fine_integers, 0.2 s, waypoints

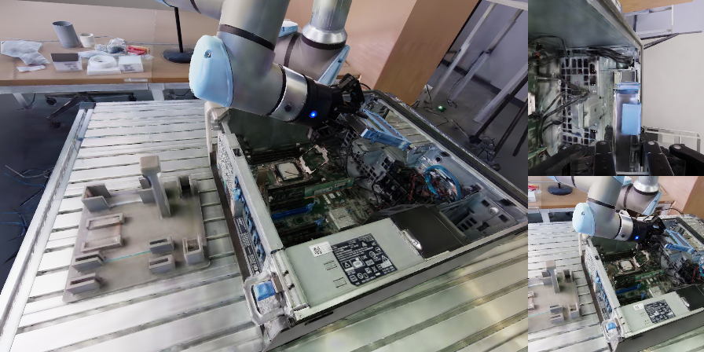R 370 51 186, -5 94 -34, -1 34 94, 26. Camera 687 -272 416, -64 29 -72, 29 95 12
37018,5074,18591,640,-25464,-17797,2571

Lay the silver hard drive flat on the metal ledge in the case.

36996,5870,18099,597,-25447,-17820,10
